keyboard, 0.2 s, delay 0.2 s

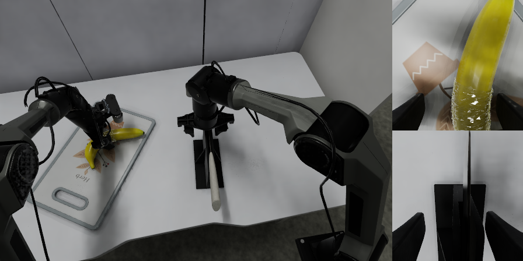R 24 610 351, -1 100 9, 100 0 7, 60. L -277 670 371, 15 99 7, 45 0 -89, 75. Camera 700, 0 87 50, 100 0 0

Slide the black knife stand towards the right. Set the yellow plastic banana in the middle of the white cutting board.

L> x1
